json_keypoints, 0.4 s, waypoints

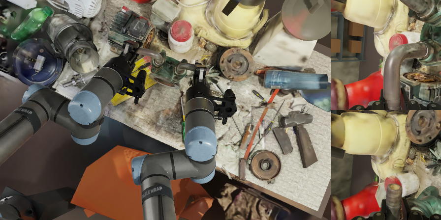R 685 -56 256, 72 29 -63, -59 -20 -78, 25. L 671 138 252, 81 -4 -59, -59 -7 -81, 24. Camera 391 -88 1278, 14 7 -99, 43 -90 0
{"right": {"points": [598.3, -91.7, 330.9, 698.3, -52.0, 273.3, 671.7, -60.8, 238.4]}, "left": {"points": [574.1, 142.0, 322.1, 658.2, 136.0, 233.9, 684.0, 139.3, 269.3]}}

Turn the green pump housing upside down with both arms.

{"right": {"points": [589.6, -91.6, 327.2, 681.9, -54.1, 259.6, 669.9, -58.1, 244.0]}, "left": {"points": [570.7, 141.2, 317.2, 661.9, 135.7, 238.7, 673.7, 137.2, 254.8]}}
